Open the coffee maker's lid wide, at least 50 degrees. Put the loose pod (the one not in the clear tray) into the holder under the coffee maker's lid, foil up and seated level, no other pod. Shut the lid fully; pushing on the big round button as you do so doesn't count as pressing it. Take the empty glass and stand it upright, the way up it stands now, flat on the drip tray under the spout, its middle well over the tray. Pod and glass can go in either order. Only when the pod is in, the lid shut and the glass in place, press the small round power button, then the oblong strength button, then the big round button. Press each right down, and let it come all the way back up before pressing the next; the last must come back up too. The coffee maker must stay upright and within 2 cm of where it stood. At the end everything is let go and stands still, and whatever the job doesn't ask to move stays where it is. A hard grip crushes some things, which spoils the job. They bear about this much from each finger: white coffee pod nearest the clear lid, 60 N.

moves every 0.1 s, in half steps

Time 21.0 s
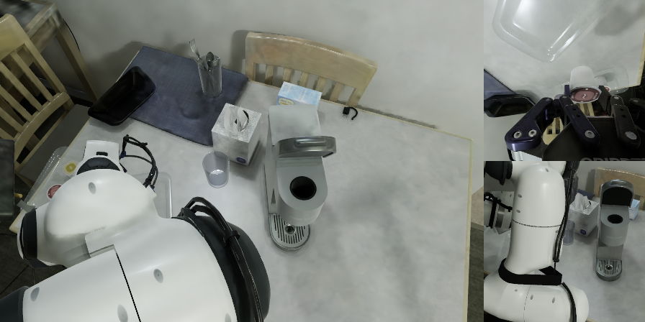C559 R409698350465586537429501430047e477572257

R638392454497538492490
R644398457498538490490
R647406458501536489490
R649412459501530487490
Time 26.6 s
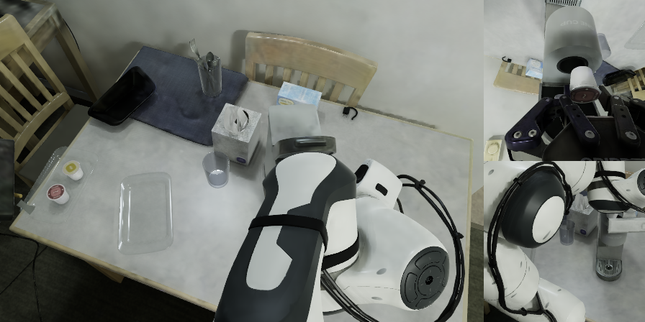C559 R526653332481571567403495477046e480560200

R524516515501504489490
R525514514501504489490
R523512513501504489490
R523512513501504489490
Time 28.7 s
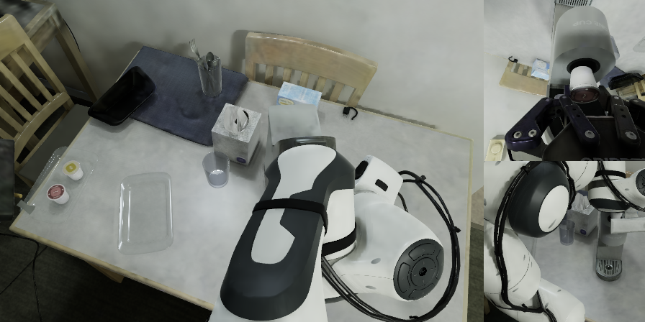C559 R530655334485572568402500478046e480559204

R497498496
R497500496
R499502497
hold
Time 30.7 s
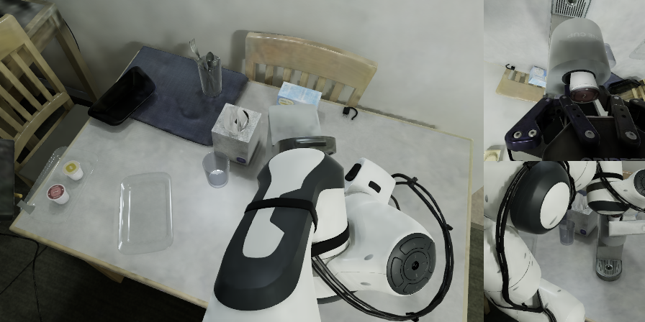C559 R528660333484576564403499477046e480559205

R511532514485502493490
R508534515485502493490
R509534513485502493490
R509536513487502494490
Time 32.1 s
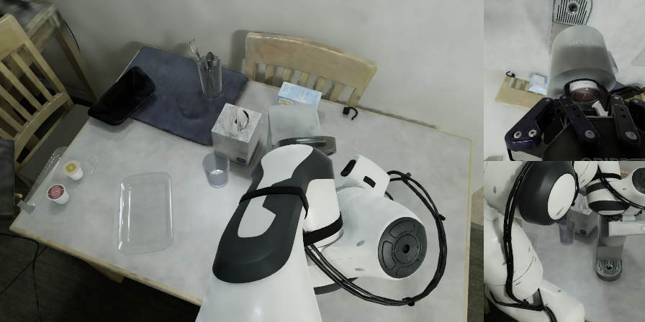C559 R528664333486579559402499478047e482559210

R500498500500500500518
R500498500500500500518
R502478496500500500510
R502458490
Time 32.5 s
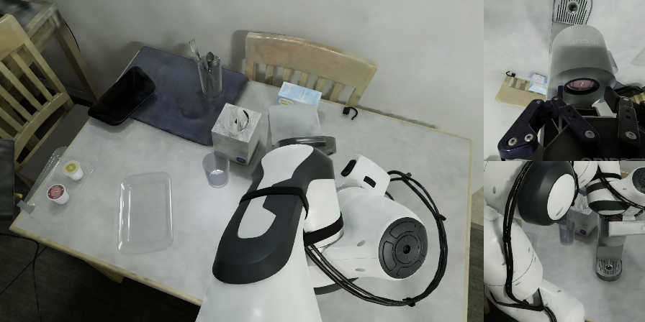C559 R528664333486579559402499478065e481559210

R507438475501500498500
R512422459
R508440464
R503464470
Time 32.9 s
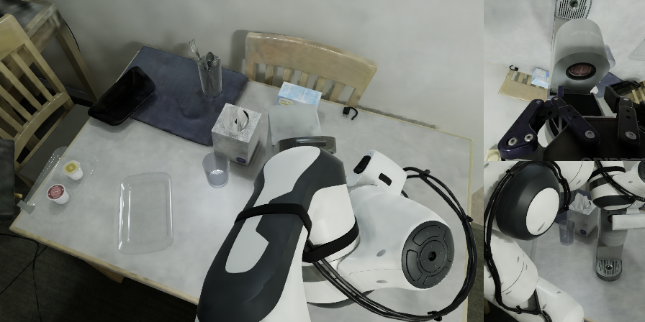C559 R530653330485578561402499478065e477560202

R498490481
R499504488
R501508494
R502508496
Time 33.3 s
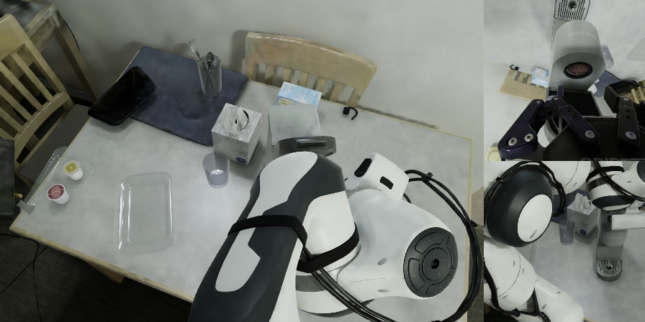C559 R530653328486578561402499478065e475560200

R503504499
hold
hold
hold
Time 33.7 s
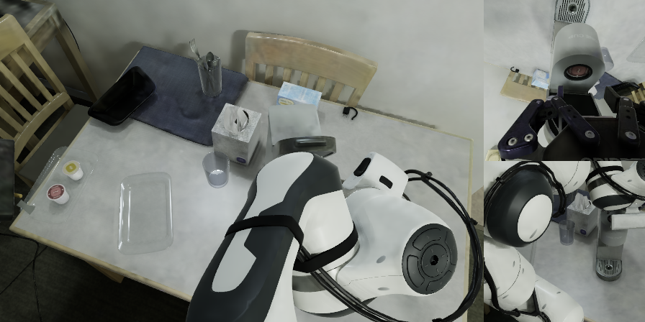C559 R530653328486579560402499478065e475560200

hold
R501486498496504498481
R501470494492508498481
R499452488488510497462
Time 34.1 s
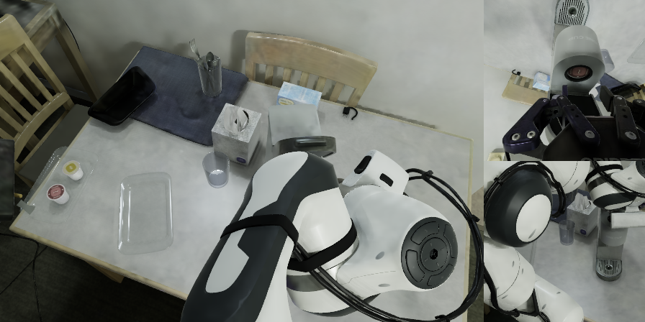C559 R530652327488581557402499480048e474560199

R498436486486512496472
R496420489482514496460
R495412496480518495469
R494398526474520494476
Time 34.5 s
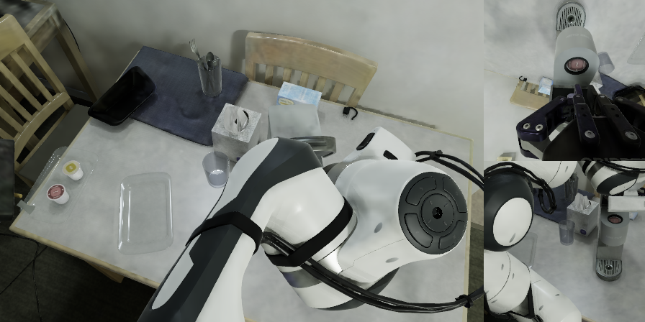C559 R530642325493587549401499487011e469562198

R493388554469522495485
R494396590464520497494
R495408619461516499500
R502446629463510503500
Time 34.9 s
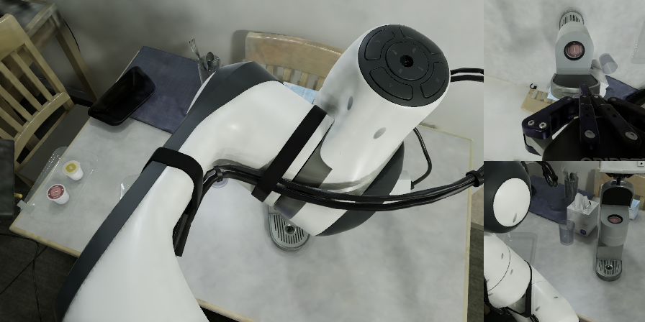C559 R527626333502594533400503498000e468561206

R506478633467504505500
R510524602472502507500
R508554568477500507500
R504568524480498506500
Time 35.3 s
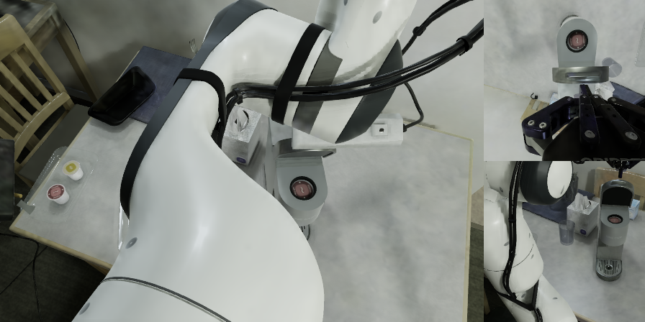C559 R529629344502598518400502501000e479559221

R498568490482498505500
R493558459483496503500
R490552436483496503500
R489544433486496502500
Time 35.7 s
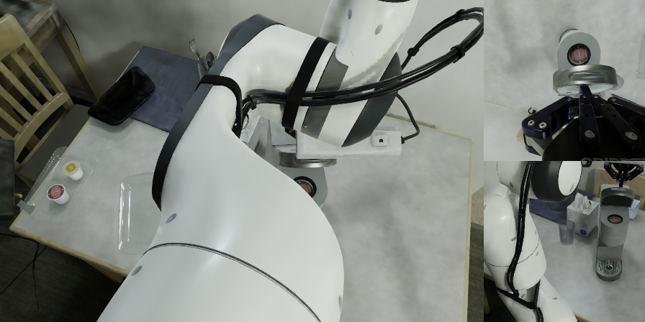C559 R530638339500600508400500501000e482559223

R490550427487496500500
R490556422487494499500
R489548433491494500500
R489552438494494499500
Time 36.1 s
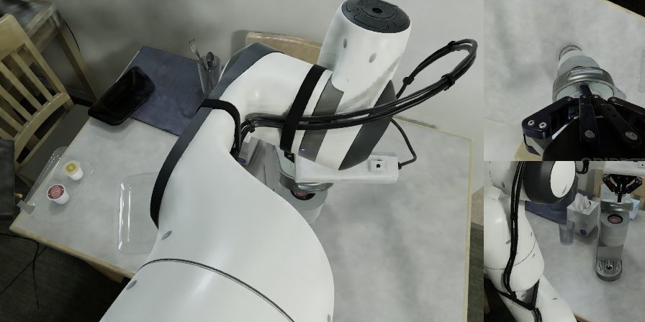C559 R530645330500600501400500503000e480559221

R492554446496492500500
R493544459498492499500
R495544469503492499500
R496542476505492498500
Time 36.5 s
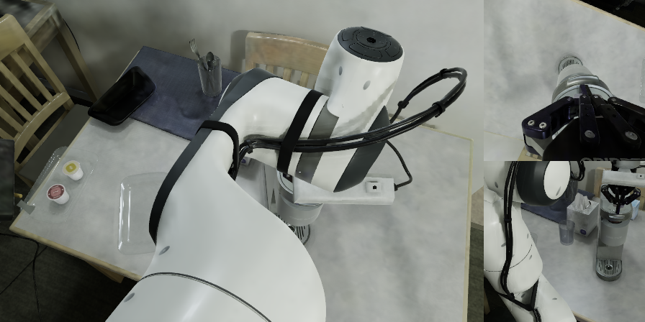C559 R530652323499600497400499503000e478559220

R496538480505492498500
R496536485505492498500
R495530491507492499500
R495526496507492499500
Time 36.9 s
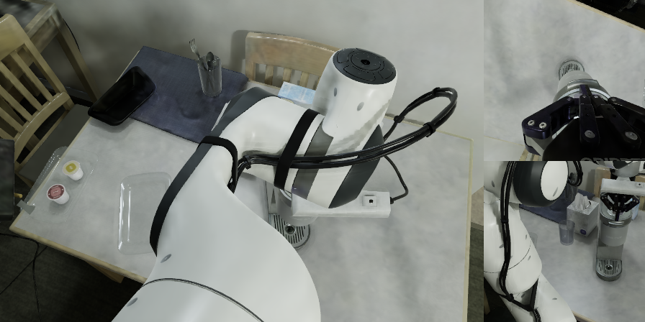C559 R530657321500600497400500503000e477559219

R496524498506492501500
R496522500506492501500
R496522500506492501500
R495522502506492501500
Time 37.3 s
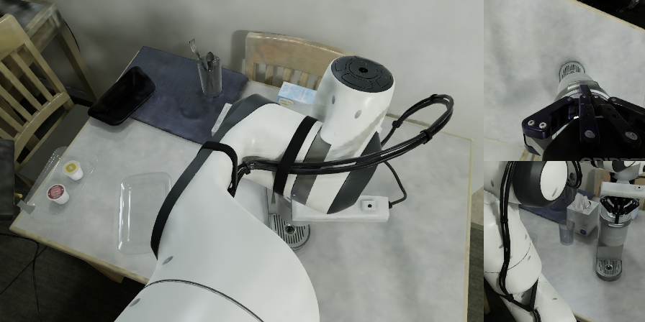C559 R530659320500600497400500502000e477559219

R495522502506492501500
R495522502506492501500
R495522502506492501500
R495522502505492503500
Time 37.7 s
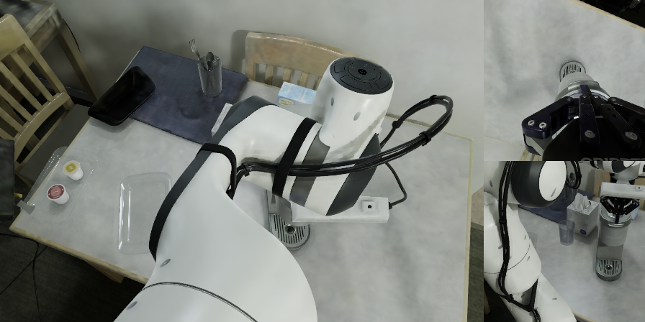C559 R530659320501600498400501502000e477559218

R495522502505492503500
R493522501505494503500
R493522501505494503500
R493522501505494503500
R495504502505494503500
R495488502504494502500
R497460501504494502500
R496432503504496500500
R490428513505502494514
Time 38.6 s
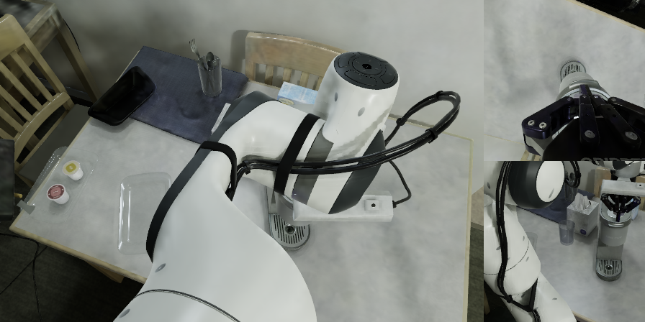C559 R531655320501600498400501503001e476559217

R481436522503510488513
R457458540504518482529
R438476557503522479520
R431486563503520479518
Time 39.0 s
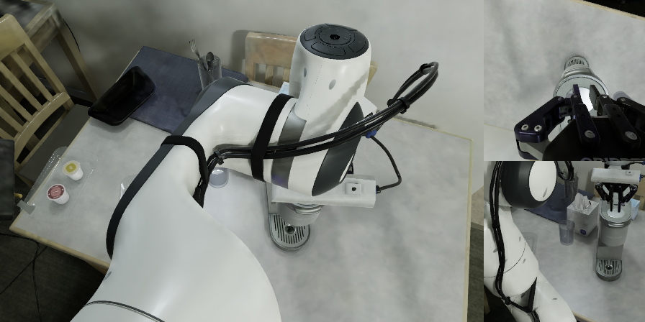C559 R527648324510599498401510513025e473559216

R428496570507518481526
R428502575508518482517
R425510580509518485515
R442510568509512491508
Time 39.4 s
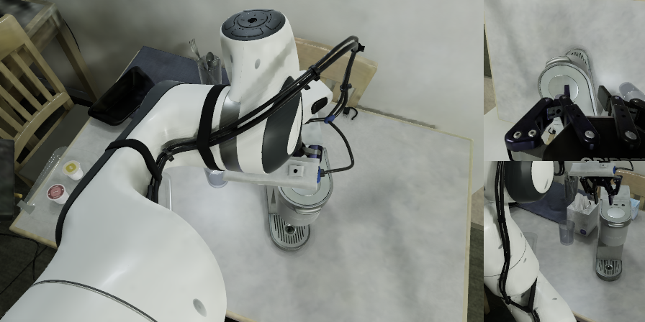C559 R517648331521598498405521524047e471560218

R441520570511510492516
R438526572513512491515
R426532578514514489513
R437526564511510494500
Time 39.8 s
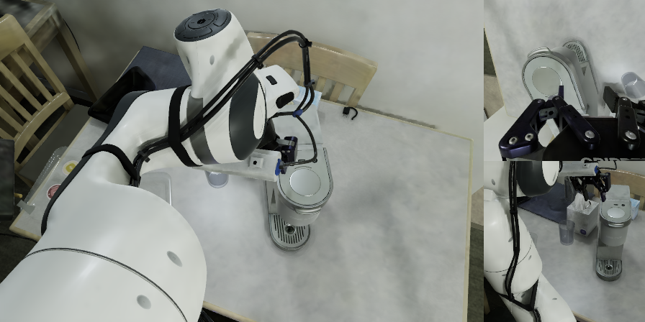C559 R509651338528596500409527532062e472560222

R434534562513510495516
R436540563517510492516
R427550567519512491513
R437542555515508496500
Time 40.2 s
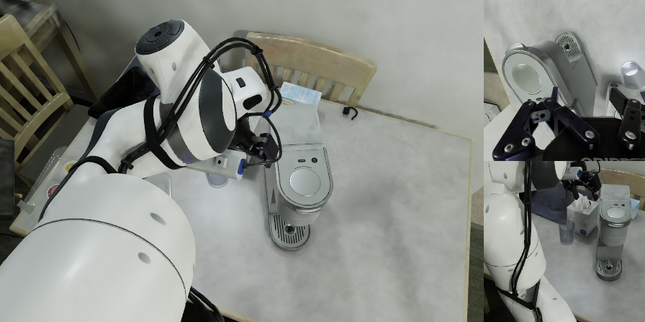C559 R502656344535593504414531541078e474560226

R435550549517508497510
R433554548519508498511
R424564550522510495509
R434556538518506499500
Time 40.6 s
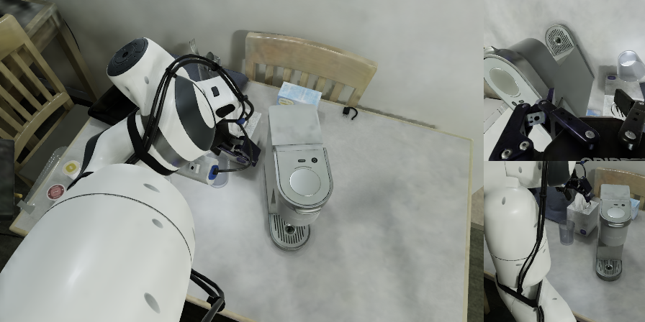C559 R495662349542591509419532549089e478560231

R429562533517506501500
R428568531519506502500
R419576533522506499500
R425564525516502503500
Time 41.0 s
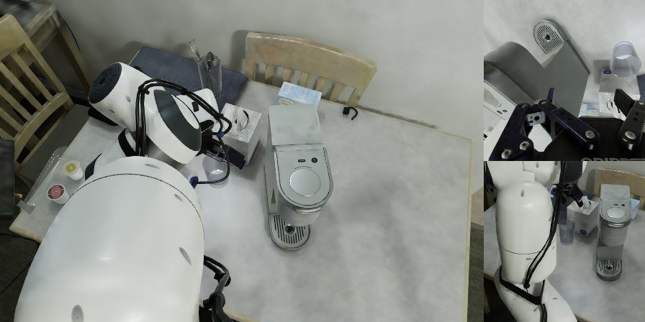C559 R489670353546587515423531556089e482562237

R420570520517502506500
R420572520520504505500
R413582521523504502500
R425570514515502505500
